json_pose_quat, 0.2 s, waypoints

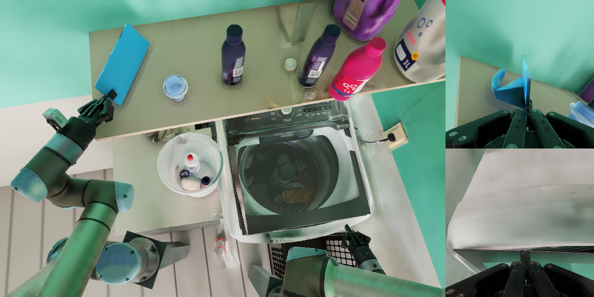R 351 -503 -534, 74 36 -57, -45 90 0, 0. L 429 400 54, 97 -16 -20, -5 -89 46, 1. Camera 154 -5 757, 29 9 -95, 28 -96 -1
{"right": {"position": [0.351, -0.503, -0.534], "rotation": [0.451, -0.203, 0.863, 0.104], "gripper": 0.000}, "left": {"position": [0.429, 0.400, 0.054], "rotation": [0.203, 0.765, 0.125, 0.599], "gripper": 0.001}}

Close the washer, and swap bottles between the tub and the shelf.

{"right": {"rotation": [0.452, -0.204, 0.862, 0.105]}, "left": {"position": [0.432, 0.398, 0.040], "rotation": [0.203, 0.767, 0.118, 0.597], "gripper": 0.000}}
